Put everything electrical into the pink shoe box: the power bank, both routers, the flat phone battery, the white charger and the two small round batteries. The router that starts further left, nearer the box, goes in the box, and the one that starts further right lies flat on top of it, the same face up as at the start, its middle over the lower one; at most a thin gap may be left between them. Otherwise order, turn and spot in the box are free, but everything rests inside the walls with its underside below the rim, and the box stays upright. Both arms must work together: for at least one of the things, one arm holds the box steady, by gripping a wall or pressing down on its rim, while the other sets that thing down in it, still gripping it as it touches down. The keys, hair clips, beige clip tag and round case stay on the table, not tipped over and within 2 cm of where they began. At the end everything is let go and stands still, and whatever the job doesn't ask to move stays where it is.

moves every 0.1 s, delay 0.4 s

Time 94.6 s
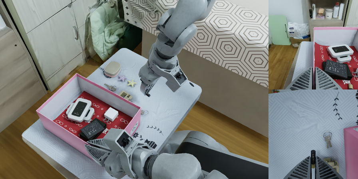C551 R511680393480596519430499429008e582540409 L466673337428553546554501584004e575636231

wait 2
R493483491
R486466482500499500492
R478457476500496501492
R474456473501495501492
R475467474501496501492
R477479477501496500492
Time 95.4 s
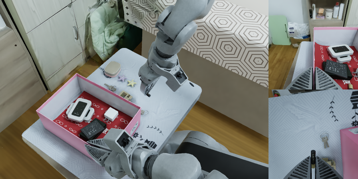C551 R510676389481597518430499429008e582538408 L466673337428553546554501584004e575636231

R479490476500496500492
R478497473500496500492
R481510474500496500492
R482519475500496500492
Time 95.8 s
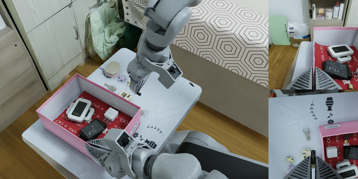C551 R501661378479596517434499425008e579533402 L466673337428553546554501584004e575636231

R486528480500496499492
R489534485500496499492
R494538490500496500492
R496538493500496500492
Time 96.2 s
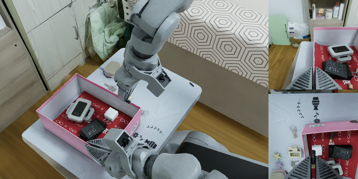C551 R492660368478596516438499422008e573537396 L466673337428553546554501584004e575636231

R498524497e497527503
R498521498e499526506
R499524501500500500492
R499523501
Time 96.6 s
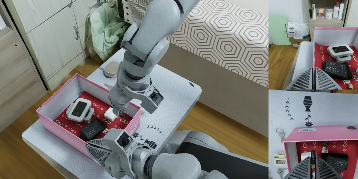C551 R489672362478596515442499418008e568547392 L466673337428553546554501584004e575636231

R498517501
R497514501
R497513502e502516505
R498511502e502517506
